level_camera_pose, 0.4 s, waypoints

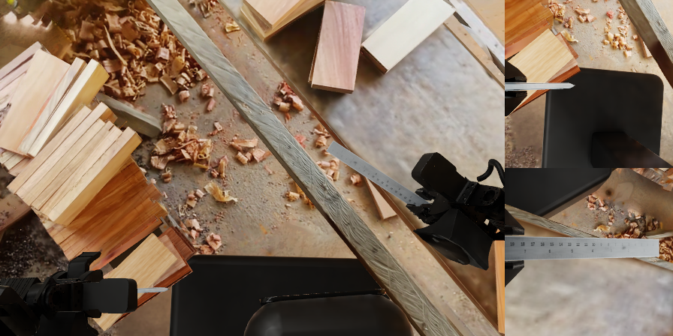R 307 975 124, -31 93 22, 57 0 82, 24. L -237 953 -36, 34 94 1, 2 0 -100, 8. Camera 991, 0 98 19, 100 0 0
R577744281469593522557500582024 L441738241534594501502500400008

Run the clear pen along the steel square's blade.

R577739280463589525556500583000 L441738241534594501502500400000
